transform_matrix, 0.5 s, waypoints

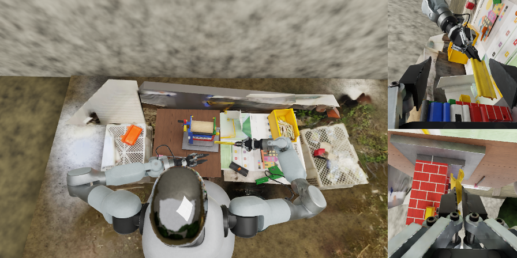R 394 -276 101, 12 86 -50, -99 8 -11, 6. L 277 -97 223, 26 -96 -13, -28 6 -96, 63. Camera 63 -34 1337, 33 1 -94, 3 -100 0
right matrix: 0.058 -0.991 0.122 0.394 -0.511 0.075 0.856 -0.276 -0.858 -0.112 -0.502 0.101; gripper: 0.006
left matrix: -0.925 -0.282 0.256 0.277 -0.283 0.058 -0.957 -0.097 0.255 -0.958 -0.133 0.223; gripper: 0.063

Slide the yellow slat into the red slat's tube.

right matrix: 0.078 -0.989 0.124 0.403 -0.510 0.067 0.857 -0.264 -0.856 -0.130 -0.500 0.098; gripper: 0.000
left matrix: -0.924 -0.283 0.256 0.277 -0.283 0.059 -0.957 -0.097 0.256 -0.957 -0.135 0.223; gripper: 0.064
